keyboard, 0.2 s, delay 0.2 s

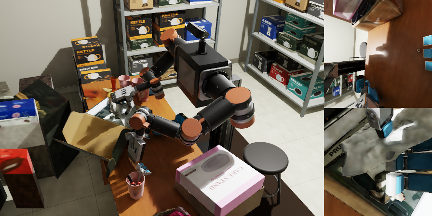R -246 1147 1608, 21 97 -8, 91 -23 -35, 0, tips -100 -76 128, -91 -100 128, -49 -85 86, -25 -101 83. L -76 1149 1290, 77 35 53, 2 82 -58, 140, tips -104 38 147, -155 202 129, -123 216 130, -93 232 128. Camera 1305, 0 56 83, 100 0 0

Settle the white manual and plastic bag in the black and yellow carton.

R> d2 f4 k1 l1 L> z2
